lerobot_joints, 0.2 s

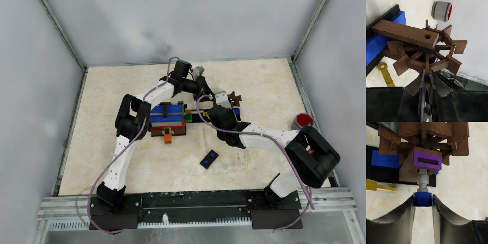R joints 43 85 42 1 46 6, 333 -166 105, 86 -18 -47, 1 -92 38, 24. L joints -30 140 113 -14 55 -57, 419 -113 122, -2 -93 -37, 1 -37 93, 5. Camera -194 7 963, 51 2 -86, -2 -100 -4
{"right_j1.pos": 42.6, "right_j2.pos": 84.5, "right_j3.pos": 41.7, "right_j4.pos": 0.7, "right_j5.pos": 46.2, "right_j6.pos": 6.3, "right_grip.pos": 27, "left_j1.pos": -30.1, "left_j2.pos": 139.8, "left_j3.pos": 113.4, "left_j4.pos": -13.9, "left_j5.pos": 54.6, "left_j6.pos": -57.1, "left_grip.pos": 6}

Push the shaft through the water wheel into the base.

{"right_j1.pos": 42.4, "right_j2.pos": 85.1, "right_j3.pos": 42.0, "right_j4.pos": 2.0, "right_j5.pos": 46.4, "right_j6.pos": 5.9, "right_grip.pos": 15, "left_j1.pos": -30.1, "left_j2.pos": 139.8, "left_j3.pos": 113.4, "left_j4.pos": -13.9, "left_j5.pos": 54.6, "left_j6.pos": -57.1, "left_grip.pos": 0}
